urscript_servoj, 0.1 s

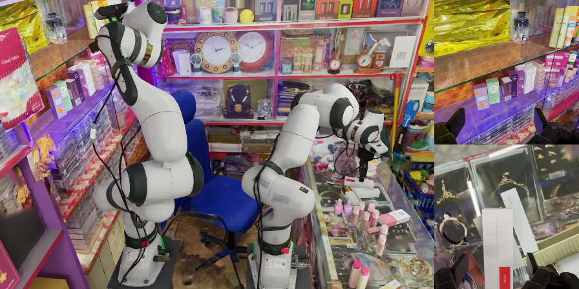R joints -33 39 -10 -98 9 135 57, 502 -693 89, -2 0 -100, -97 24 2, 76. L joints 39 -70 -16 -125 15 116 -30, 270 367 802, 51 76 -40, 83 -56 0, 89. Camera -889 -178 1111, 85 11 -52, 10 -99 -5
servoj([-0.5772, 0.6765, -0.1663, -1.7092, 0.1525, 2.3588, 0.9978]) # right
rq_move(37) # right
servoj([0.6829, -1.2146, -0.2734, -2.1898, 0.2666, 2.0191, -0.5283]) # left
rq_move(1) # left

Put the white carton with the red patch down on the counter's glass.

servoj([-0.5846, 0.7292, -0.1524, -1.7155, 0.1693, 2.4243, 0.9830]) # right
rq_move(38) # right
